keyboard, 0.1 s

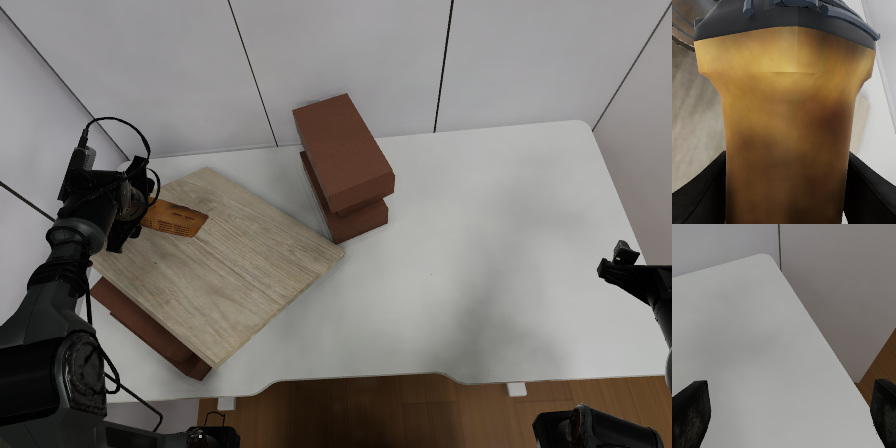R 391 591 239, 30 56 77, 93 0 -37, 85. L -429 637 394, -30 87 40, 27 -32 91, 55. Camera 859, -9 88 47, 99 10 0

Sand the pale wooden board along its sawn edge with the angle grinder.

R> x1 L> w1 x41
